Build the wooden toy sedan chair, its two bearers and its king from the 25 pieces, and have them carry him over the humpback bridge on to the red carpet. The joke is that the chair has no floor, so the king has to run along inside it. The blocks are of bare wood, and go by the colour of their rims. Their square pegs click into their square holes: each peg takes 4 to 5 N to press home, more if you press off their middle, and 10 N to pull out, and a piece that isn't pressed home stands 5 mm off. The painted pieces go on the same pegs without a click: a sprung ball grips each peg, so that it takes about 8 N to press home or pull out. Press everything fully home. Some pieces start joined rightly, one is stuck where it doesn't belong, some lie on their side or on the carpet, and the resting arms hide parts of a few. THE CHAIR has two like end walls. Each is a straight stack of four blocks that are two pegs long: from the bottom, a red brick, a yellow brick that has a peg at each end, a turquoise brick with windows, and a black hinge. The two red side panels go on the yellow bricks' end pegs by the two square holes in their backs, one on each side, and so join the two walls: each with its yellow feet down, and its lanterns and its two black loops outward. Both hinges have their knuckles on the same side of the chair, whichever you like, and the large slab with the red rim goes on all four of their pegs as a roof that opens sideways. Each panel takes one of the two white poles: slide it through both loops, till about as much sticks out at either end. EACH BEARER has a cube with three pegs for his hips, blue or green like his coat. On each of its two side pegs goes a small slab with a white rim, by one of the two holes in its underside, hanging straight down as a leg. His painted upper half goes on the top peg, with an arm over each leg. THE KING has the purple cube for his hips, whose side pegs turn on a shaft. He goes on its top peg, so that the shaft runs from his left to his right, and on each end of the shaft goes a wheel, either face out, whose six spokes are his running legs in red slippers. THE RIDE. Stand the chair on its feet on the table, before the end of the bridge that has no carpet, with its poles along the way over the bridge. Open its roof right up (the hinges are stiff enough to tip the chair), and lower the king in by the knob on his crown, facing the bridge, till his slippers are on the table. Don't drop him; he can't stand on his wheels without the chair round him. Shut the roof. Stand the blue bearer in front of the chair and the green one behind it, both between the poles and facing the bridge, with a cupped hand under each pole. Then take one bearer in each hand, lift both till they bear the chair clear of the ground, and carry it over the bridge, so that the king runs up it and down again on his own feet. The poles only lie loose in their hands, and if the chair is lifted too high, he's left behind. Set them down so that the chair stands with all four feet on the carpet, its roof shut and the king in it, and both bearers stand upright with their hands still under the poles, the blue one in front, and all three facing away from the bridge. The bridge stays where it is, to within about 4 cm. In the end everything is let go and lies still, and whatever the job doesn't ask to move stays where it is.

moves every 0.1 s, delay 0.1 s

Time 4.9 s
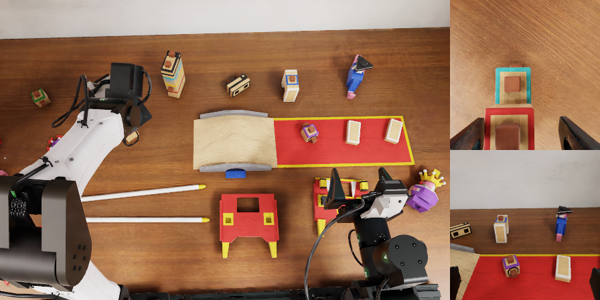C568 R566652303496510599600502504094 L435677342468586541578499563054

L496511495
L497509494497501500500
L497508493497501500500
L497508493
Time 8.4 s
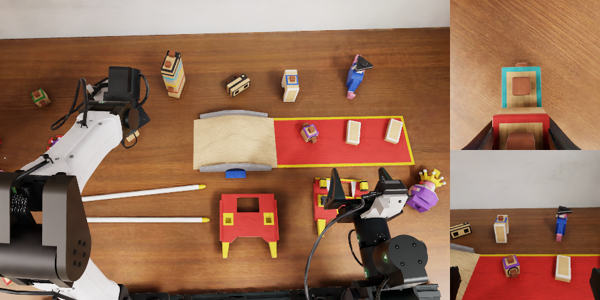C568 R566652303496510599600502504094 L433680341469586540578500562031

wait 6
R485492503501491501460 L506492495499499495490
R470485506501483501460 L511483491498498490490
R449474508502470502481 L524479481497494478490
R433462507504460503500 L537476475497491467490
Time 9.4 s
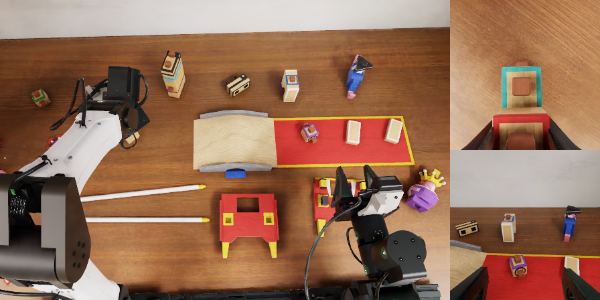C568 R562653304488512598599503512054 L434679338471589536578500563031

R425451505507454504500 L546474474497487460490
R420450501507451505500 L553474473497485456490
R421458496507449504500 L556471472495484455490
R423462492507449504500 L557468469493483455490
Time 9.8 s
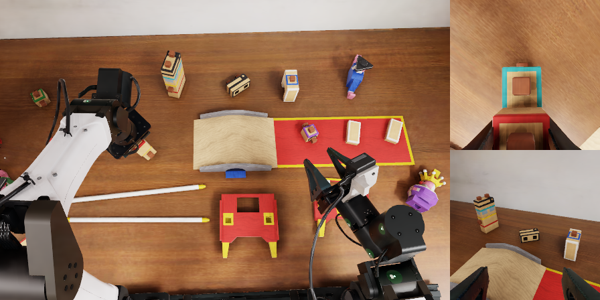C568 R541645309448509585586507551054 L444677327499597525566482573031

R428470487507449503500 L554464467491481457490
R432476483508449503500 L552461466489480458490
R439484479508450503500 L549457466486480459490
R444492476508450502500 L548454466484481459490
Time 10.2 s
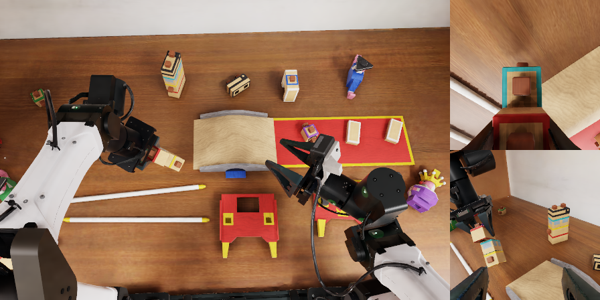C568 R520642308414505551551509586054 L458671315533593515542471586031

R454499474508455502500 L545451467483481460490
R461501474508460502500 L544448467481482460490
R469500478507469502500 L539448470481483462490
R473497483507477502500 L535448473482485465490
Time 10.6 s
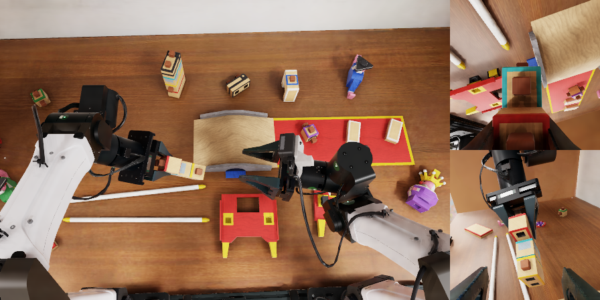C568 R505646302401502511511509599054 L470662304562578507516479597031

R480492490508485502500 L528452478484488470490
R485490496507491502500 L524456482486490474490
R491488500507495502500 L518462487490492478490
R493488502507497502500 L515467488491493482490
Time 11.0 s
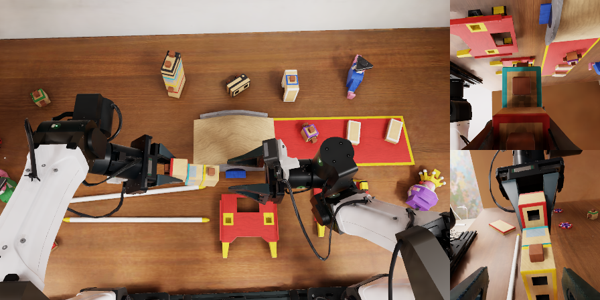C568 R499647298400502496497508600054 L477653298578562504500493600031

R495488503507498502500 L511473491494495487490
R495488504507498502500 L508477493497497490490
R495488504507498502500 L506481495498498492490
R495488504507498502500 L505482495499499494490
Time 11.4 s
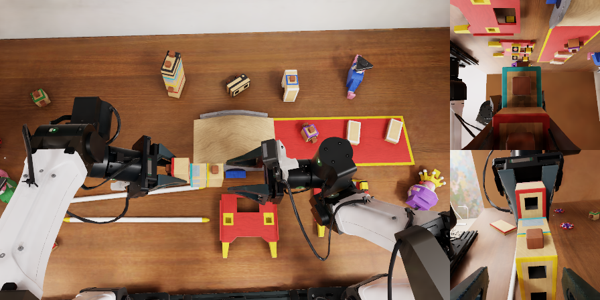C568 R499647298400502496496508600054 L479650297583555504495499600031

R495488504506498502500 L505483495500499494490
R495488504506498502500 L505484496500499495490
R495488504506498502500 L505484496500499495490
R495488504506498502500 L505484496501499495490
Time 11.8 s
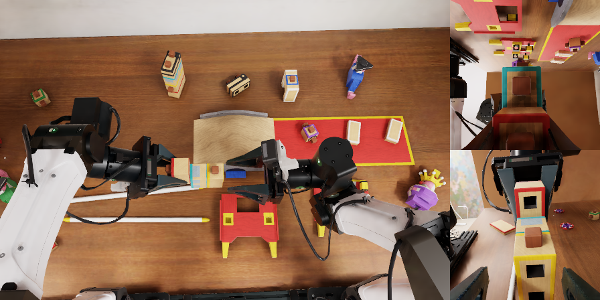C568 R499647298400502496496508600054 L479650296584555504495500600031

R495488504506498502500 L505484497501499495490
R496490502505498502500 L505484496501499495490
R498495501503499501500 L505483496501500495490
R499498500 L505483496501500495490
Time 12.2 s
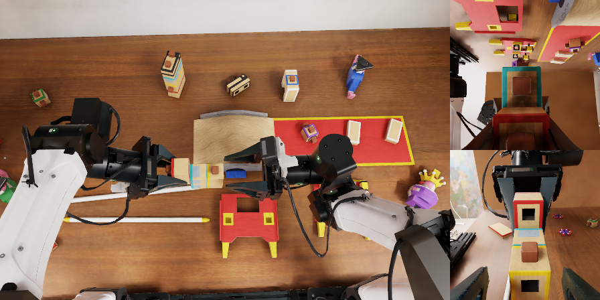C568 R498645299400500495495503600054 L479650296584555504495501600031

L505483497501500495490
L505483497502500495490
L506477496502500493490
L508471494503500491490
L507472495503499491490
L506474496504499492490
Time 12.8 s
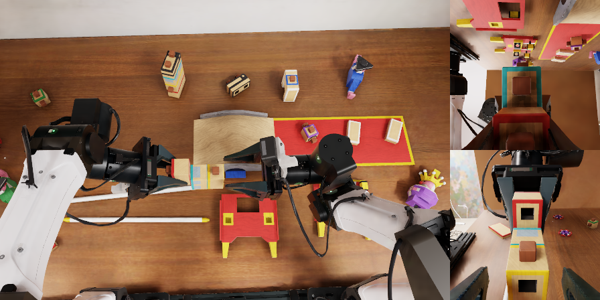C568 R498644299400500494494503600054 L479649296585553504495501600031

L504484498502500496490
L502493500500500498490
L502493500
L502493500
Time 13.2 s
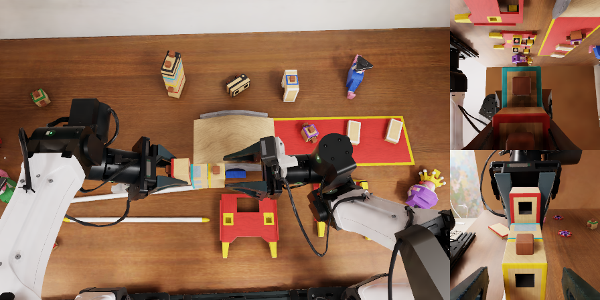C568 R498644299400500494494502600054 L479647295585552505495500600031

L502492500
L502492500
L502492500
L502492500
L502492500
L502492500
L502492500
L502492501
L502492501
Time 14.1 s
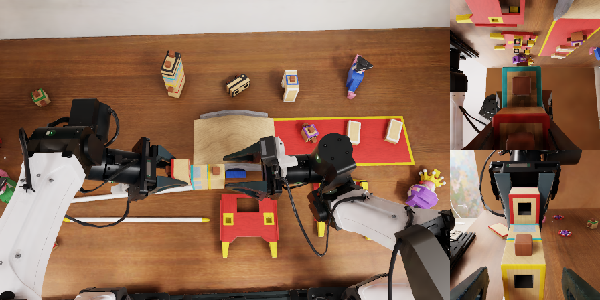C568 R498644299400500494494502600054 L479648295585552504495501600031

L502493502
L502493502
L501493502
L501493502
L501493502
L501494502
L501493502
L501494502
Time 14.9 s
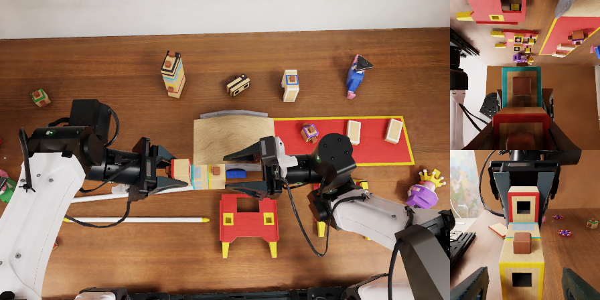C568 R498644299400500494494502600054 L480647295586552504495501600031

L501494503
L501494503
L501494503
R492502498500500501500 L501494502
R484503497499500502500 L501494503
R478505498498500502500 L501495502
R478508502495502501500 L501496502
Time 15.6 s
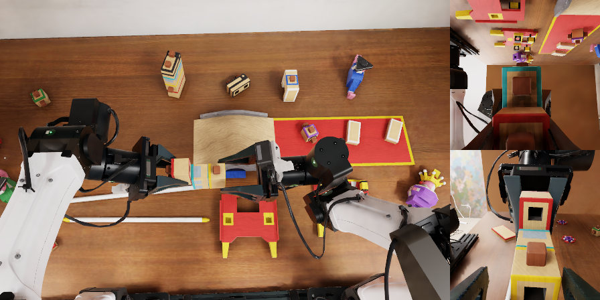C568 R495643296400498491491499600054 L480647295586551504495501600031

R483506505495504500500 L501496501
R486505506496504500500 L501496501
R488504506496504500500 L501496501
R489505506496504500500 L501496501
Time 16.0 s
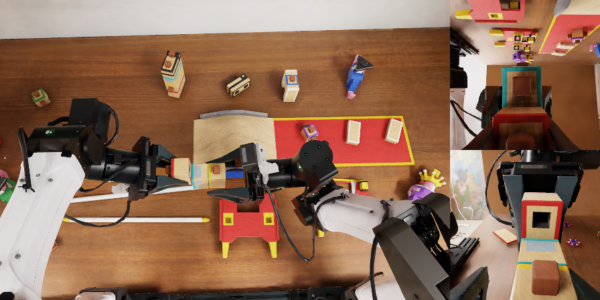C568 R489644295401497490490500599054 L480647295586551504495501600031

R492504507497504500500 L501496501
R492504507498503500500 L501497501
R491504506498503500500 L500497501
R493505505498503499500
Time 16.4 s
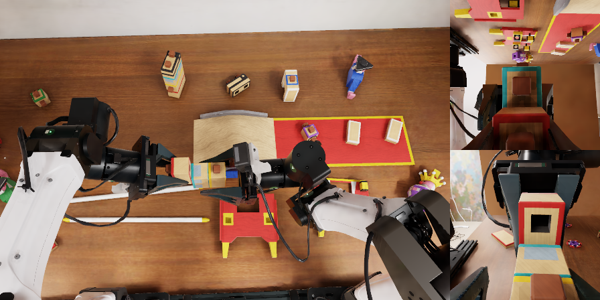C568 R486644296400497491491501600054 L480646295586551504495501600031

R494505505498503499500
R495505505497503499500
R496505505498503500500
R498506505498503499500
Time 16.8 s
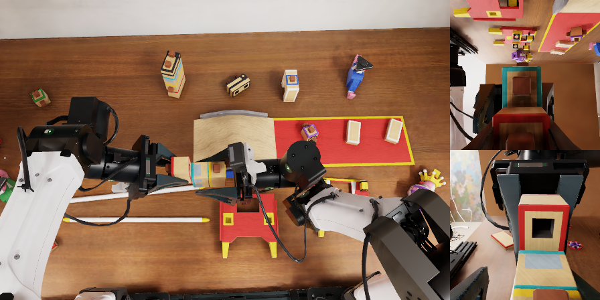C568 R484644295400497491491501600054 L480646296586551505495500600031

R499506505498502499500
R499505505498502499500
R499505505
R499506504498502499500
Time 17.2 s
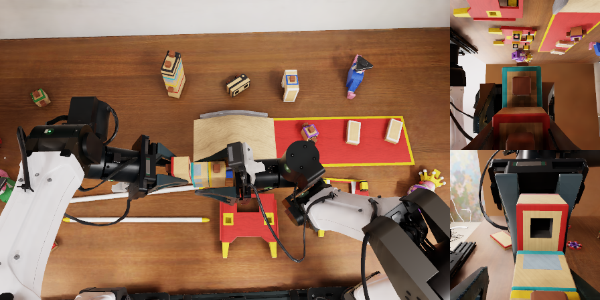C568 R484644296400497491491501600054 L480646296586551505495500600031

R499506504498502500500
R499506504498502500500
R500506504498502499500
R500505504497502499500
R500505504498502499500
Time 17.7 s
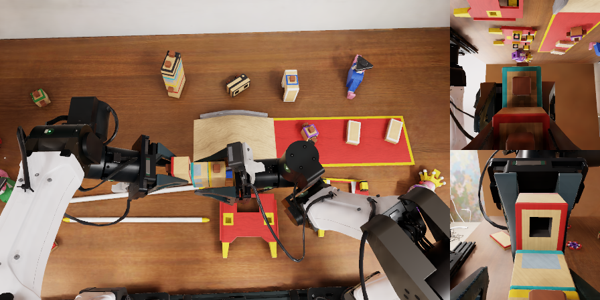C568 R484644296400497491491501600054 L480646296586551505495500600031

R500504504498502499500
R500504504498502499500
R500503504
R500503503
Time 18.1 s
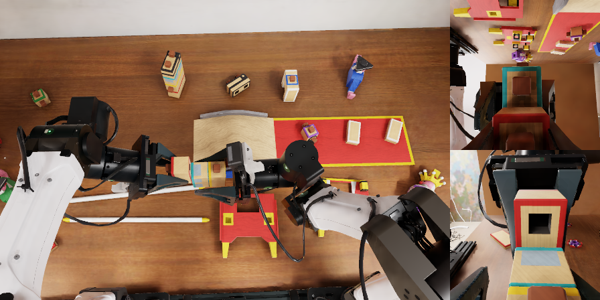C568 R484645296400497491491502600054 L480646296586551505495500600031

R500503504
R500503503
R500503503
R500503503
R500503503
R500503503
R500503503
R500503502
R500503502
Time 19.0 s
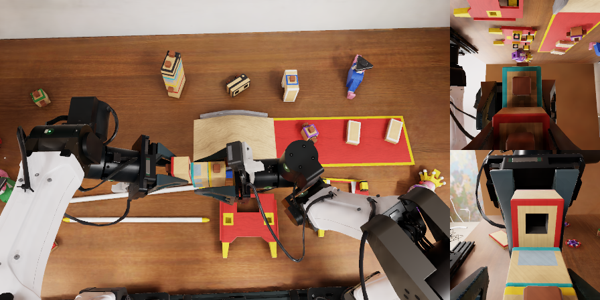C568 R484645296400497492492502600054 L480646296586551505495500600031

R500503501
R500503501
R500503501
R500503501
R500503501
R500503501
R500503501
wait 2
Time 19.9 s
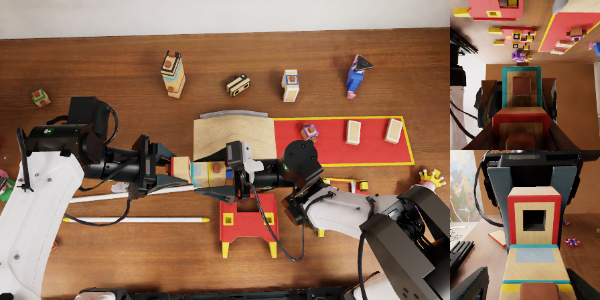C568 R483645297400498493493503600054 L480646296586551505495500600031

hold
hold
R500500500500500501460
R500499500500500501460
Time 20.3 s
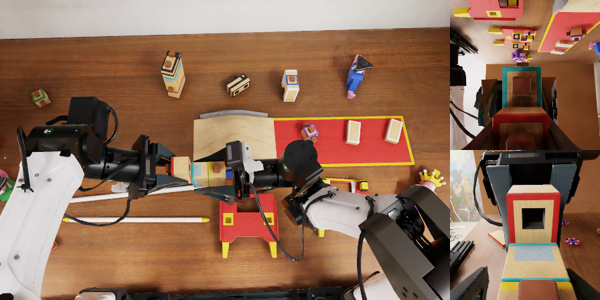C568 R483645297400498494494503600043 L480646295586551504495501600031

R500500498499499500468
R501501497499499499470
R501500497499499500470
R501500497499499500470
